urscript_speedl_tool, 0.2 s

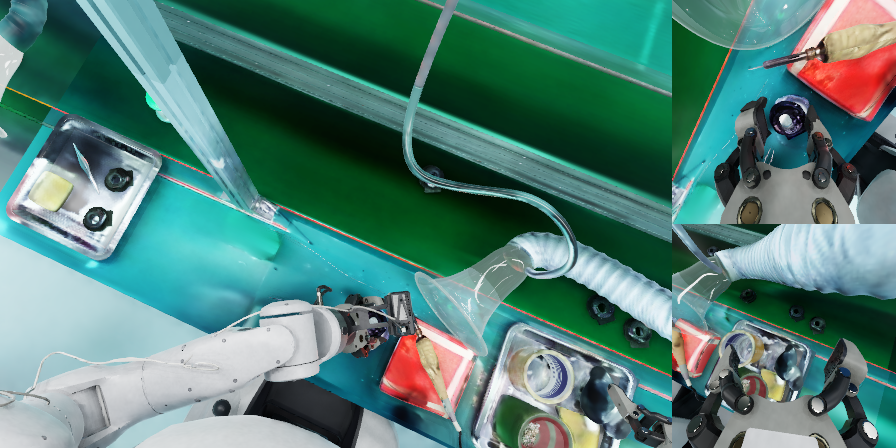R 476 734 -81, 0 61 79, 100 2 -2, 121. L 76 862 11, 58 81 12, 13 5 -99, 49. Camera 907, 0 98 22, 100 0 0

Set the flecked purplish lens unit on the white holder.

speedl(in_tool([0.000, 0.000, 0.000, 0.00, 0.00, 0.00]), a=5) # right
rq_move(0) # right
speedl(in_tool([-0.038, 0.020, 0.053, -0.10, 0.02, 0.13]), a=5) # left
rq_move(238) # left
